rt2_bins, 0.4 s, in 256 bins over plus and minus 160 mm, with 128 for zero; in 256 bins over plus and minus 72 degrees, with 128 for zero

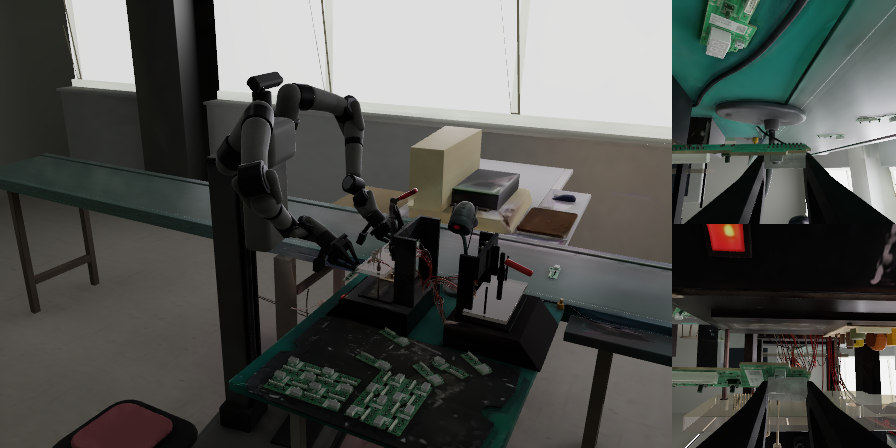R 324 -108 139, 83 -12 -55, 15 99 1, 24. L 387 176 113, 70 2 -71, -1 100 1, 24. Camera 816 -1661 864, -31 89 -34, 94 33 0

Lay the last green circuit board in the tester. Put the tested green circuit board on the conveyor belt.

0 139 147 126 128 128 128 195 165 204 99 127 134 132 195
